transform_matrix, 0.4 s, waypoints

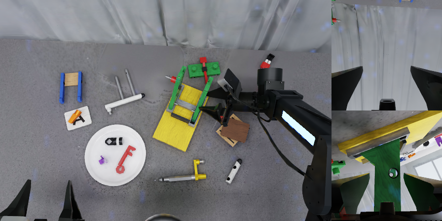R 480 -126 87, 21 85 -47, -83 41 37, 62. L 245 241 250, 99 -4 -11, 4 100 -4, 83. Camera 235 0 768, 31 -1 -95, -2 -100 0
right matrix: -0.511 -0.833 0.212 0.480 -0.317 0.412 0.854 -0.126 -0.799 0.369 -0.475 0.087; gripper: 0.062
left matrix: -0.111 0.039 0.993 0.245 -0.037 0.998 -0.044 0.241 -0.993 -0.042 -0.110 0.250; gripper: 0.083

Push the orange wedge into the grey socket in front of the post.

right matrix: -0.511 -0.834 0.211 0.475 -0.313 0.409 0.857 -0.149 -0.801 0.371 -0.470 0.101; gripper: 0.063
left matrix: -0.111 0.039 0.993 0.245 -0.037 0.998 -0.043 0.241 -0.993 -0.042 -0.110 0.250
